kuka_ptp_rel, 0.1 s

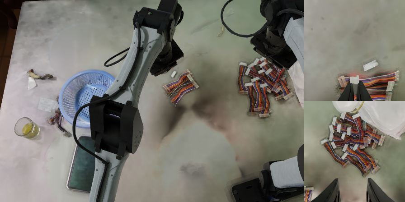R joints -11 87 81 -76 11 51, 275 -320 193, 10 -22 -97, -90 -44 0, 31. L joints -37 150 145 -83 0 -50, 405 -76 60, 3 -2 -100, 22 -98 3, 7. Camera 2 -2 864, 37 -1 -93, -30 -95 -11

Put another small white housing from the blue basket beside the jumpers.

R: GRIP(31.7)
L: PTP_REL {A1 0.08, A2 -0.15, A3 -1.05, A4 0.70, A5 0.16, A6 0.15}
L: GRIP(0.0)
